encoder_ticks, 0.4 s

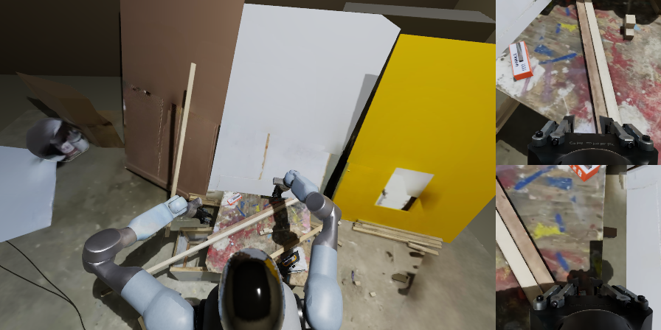R joints 34 70 -112 42 66 -2 -47, 693 -198 70, 19 28 -94, 98 -12 16, 19. L joints -44 -34 98 -91 -58 19 40, 505 197 132, 13 -48 -87, -96 -26 0, 36. Camera -49 10 1250, 66 -3 -75, -5 -100 0
2435,2845,770,2527,2803,2027,1510,19,1545,1661,3161,1012,1386,2267,2505,36

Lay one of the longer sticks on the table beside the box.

2346,2858,798,2376,2717,2154,1443,18,1545,1661,3161,1012,1386,2267,2505,37
